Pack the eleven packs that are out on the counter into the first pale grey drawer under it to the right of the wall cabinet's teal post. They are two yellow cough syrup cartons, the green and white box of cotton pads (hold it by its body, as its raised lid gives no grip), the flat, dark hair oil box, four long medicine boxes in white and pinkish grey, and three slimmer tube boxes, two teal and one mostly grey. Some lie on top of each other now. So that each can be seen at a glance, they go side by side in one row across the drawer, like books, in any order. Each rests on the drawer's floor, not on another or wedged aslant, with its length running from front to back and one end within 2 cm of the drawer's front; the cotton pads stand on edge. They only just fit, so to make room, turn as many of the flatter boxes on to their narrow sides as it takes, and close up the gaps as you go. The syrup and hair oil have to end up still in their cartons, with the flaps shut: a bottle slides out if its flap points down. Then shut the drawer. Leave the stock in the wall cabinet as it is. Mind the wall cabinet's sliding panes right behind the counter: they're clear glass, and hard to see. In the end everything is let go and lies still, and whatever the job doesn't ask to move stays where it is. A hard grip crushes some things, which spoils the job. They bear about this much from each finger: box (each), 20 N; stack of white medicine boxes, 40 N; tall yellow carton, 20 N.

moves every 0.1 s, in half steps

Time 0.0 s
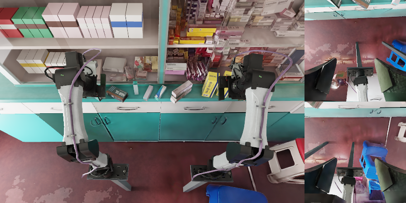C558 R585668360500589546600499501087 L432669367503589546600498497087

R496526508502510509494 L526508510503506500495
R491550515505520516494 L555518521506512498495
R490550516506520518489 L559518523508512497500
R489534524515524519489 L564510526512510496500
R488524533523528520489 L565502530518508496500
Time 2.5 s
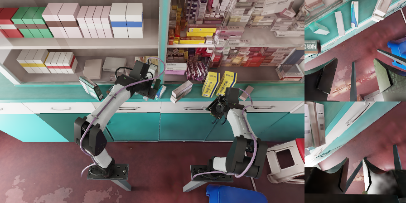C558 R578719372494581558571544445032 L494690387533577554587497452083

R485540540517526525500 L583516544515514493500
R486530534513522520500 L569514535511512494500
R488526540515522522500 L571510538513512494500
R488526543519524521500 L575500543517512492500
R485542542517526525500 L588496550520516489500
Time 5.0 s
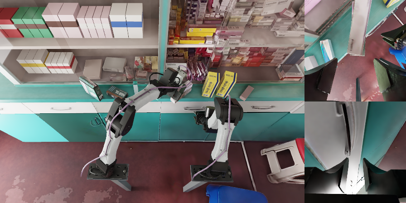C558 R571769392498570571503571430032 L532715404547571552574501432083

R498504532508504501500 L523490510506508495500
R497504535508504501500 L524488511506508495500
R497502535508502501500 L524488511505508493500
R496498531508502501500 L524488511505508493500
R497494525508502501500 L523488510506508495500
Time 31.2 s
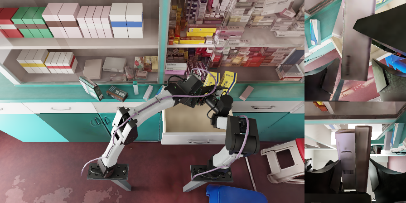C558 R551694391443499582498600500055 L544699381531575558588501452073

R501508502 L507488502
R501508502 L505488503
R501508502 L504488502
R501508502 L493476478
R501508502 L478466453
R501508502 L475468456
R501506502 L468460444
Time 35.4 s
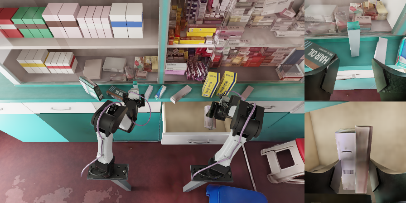C558 R593756382474579555594533496055 L471725408502510599600502498073

R556570497491494469500 L499506521
R557564498492494468500 L500508516
R556564499495494468500 L498512514
R552560495493496472500 L499512511503502500500
R547550491494496477500 L497516510
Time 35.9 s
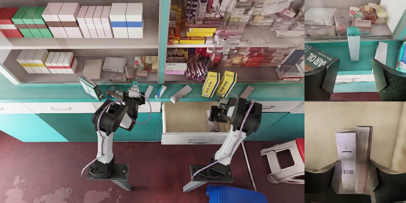C558 R600766381486585550599517500055 L472724410502509600600501498073

R542542492494498479500 L498516507
R538536493495498484500 L498512507
R533534494494500487500 L498510507
R531534494496500488500 L498510507
R529532492495502491500 L497510505
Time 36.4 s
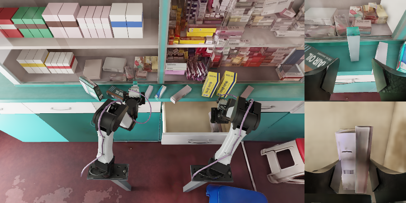C558 R604770380493588548600507503055 L472725411502509600600501498073

R528532490495502491500 L497512505
R527532489497502492500 L498510504
R524530491496502495500 L500504503
R518526491 L502496503
R514524492 L501496502
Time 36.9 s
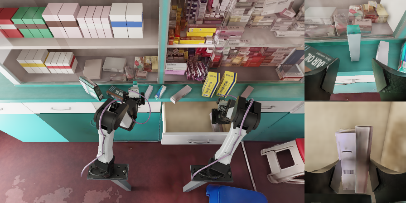C558 R606772380496588547600502503055 L471726411503508600600502497073

R512520493
R511520494
R511520494 L499504498
R509518493 L499504498
R506510495 L499504498
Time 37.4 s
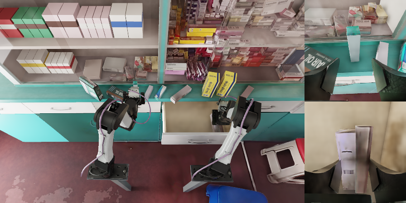C558 R607774379497589546600502502055 L471726412503507600600501497073

R503502500 L499504498
hold
hold
hold
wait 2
R508516491502500499500
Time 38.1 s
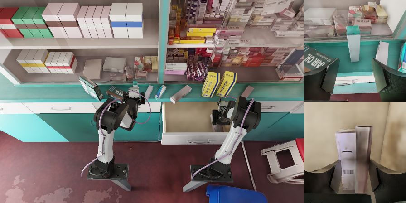C558 R608774379497589546600502502055 L471726412503508600600502497073

R516528485
R516532482503500500500
R513534477
R505528478504498502500
R498526478502496503500
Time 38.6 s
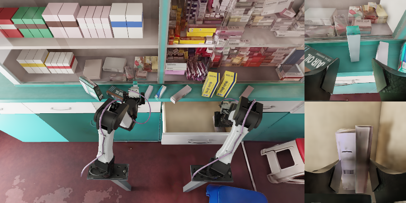C558 R613779378501588548600499500055 L471726412503508600600502497073

R493524478502496506500
R488520481502496506500
R485520481502496506500
R481520479501496507500
R483524478501496507500
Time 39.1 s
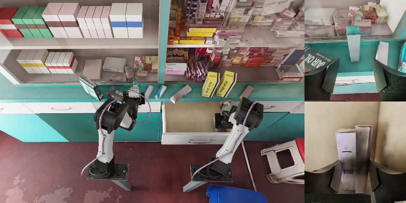C558 R615782377501587549600498500055 L471726412503508600600502497073

R481524476499496508500
R481518479499496508500
R480512481499496508500
R480512481498496507500
R480512481498496507500
R480512481498496507500
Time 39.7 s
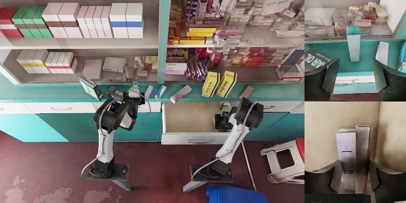C558 R615783376501587550600499501055 L471726412503508600600502497074

R480512481498496507500
R480512481498498507500
R482510481496498508500
R484510482493500508500
R486510483493500508500
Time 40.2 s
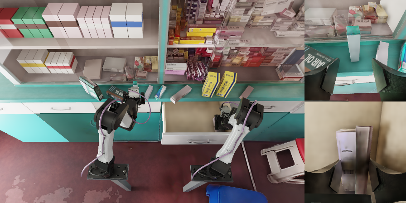C558 R614783376500586552600499503055 L471726412503508600600502497074

R486510483492502506500
R488510484492502506500
R488508484494502505500
R491506489495502504500
R494502492
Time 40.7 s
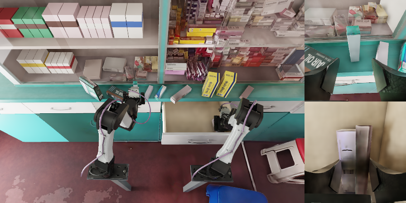C558 R613784374498586550600501503055 L471726412503508600600502497074

hold
hold
R501498502498502501514
R501498502498502501513
R502498503500502500510
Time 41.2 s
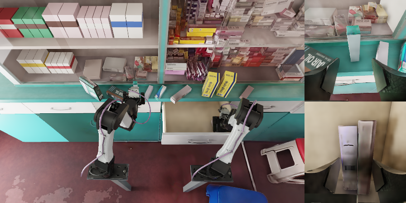C558 R611785372496588547600504502067 L471726412503508600600502497074

R509494511
R510492515506498495500
R510492515506498495500
R510466515506498495500
R511438514506498495500
R505412516506500495500
R499390518506502495500
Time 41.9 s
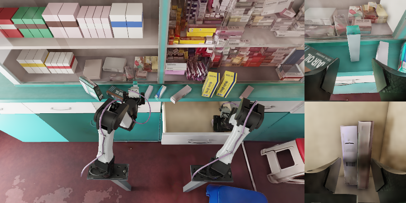C558 R611782372496588547600504502067 L471726411503508600600502497074

R473382524509510495500
R445388523506518498500
R411398527504528499500
R402400531506538498500
R402402534508546497500
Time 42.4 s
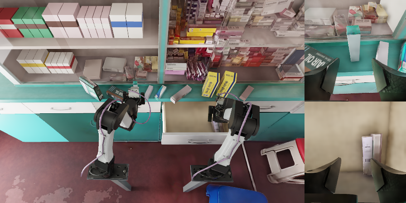C558 R596760380500585553600503494067 L471726411503508600600502497074

R408402535510552497500
R412404537512556496500
R417400543513560494500
R419392559516560495500
R424384568521560494500
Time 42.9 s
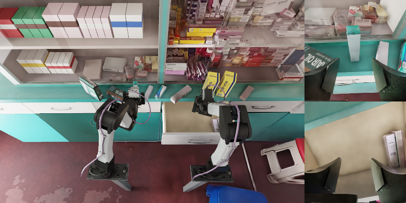C558 R572746388513583554596504471067 L471726411503508600600502497074

R426384568519560492500
R427390563515560493500
R440412553511556494500
R454442536504550492500
R466460522500546490500
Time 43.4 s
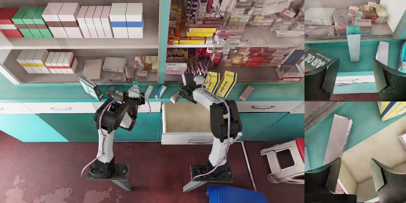C558 R554729402525578558586510449067 L471726411503508600600502497074

R484470512499536488500
R481470520501534489500
R480474523503532488500
R474476531504530489500
R477480523504524489500
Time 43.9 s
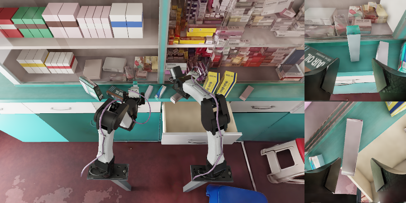C558 R545726409535578552575510435067 L471726411503508600600502497074

R493482511503518488500
R507494505500516487500
R514502504499512486500
R512508509500510487500
R511506507500508487500
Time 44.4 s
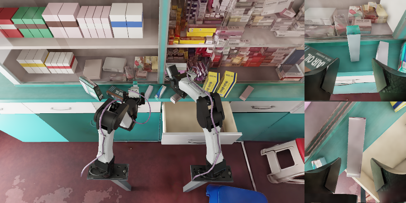C558 R542728411539579548570508429067 L471726411503508600600502497074

R510502510503508488500
R510496513503506488500
R508496514503506488500
R509496511503506488500
R509494508503504488500
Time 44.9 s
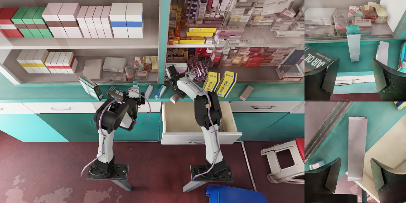C558 R541731413541579546569507428067 L471726411503508600600502497074

R511490504503504488500
R511484504503504488500
R509482505504504489500
R509484505504502489500
R511486504504502489500
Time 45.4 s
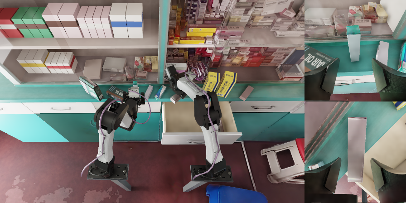C558 R542731413542578545568506427067 L471726411503508600600502497074

R508488504504502489500
R505490503504500492500
R501494502
hold
hold
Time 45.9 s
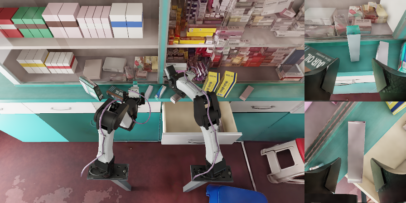C558 R543730413546576547568504426067 L471726411503508600600502497074

hold
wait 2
R497504500497500500510
R496508498494500499510
R497516500494502499507
R497522500493502498500
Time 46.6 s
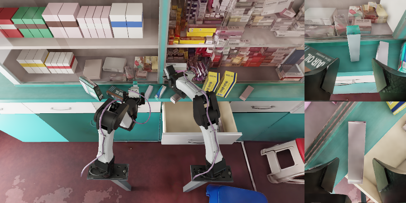C558 R543731414546576546568503426077 L471726411503508600600502497074

R500526500493502498500
R501524502494502499500
R501520502
R502518503497504500500
R504518505
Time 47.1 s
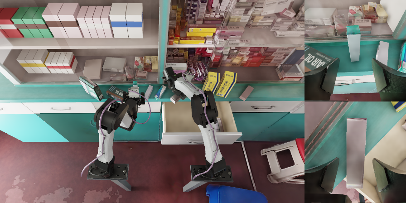C558 R543735414548577543568499426077 L471726411503508600600502497074

R504520505497504500500
R505514503
R505506503
R505502503
R506500501
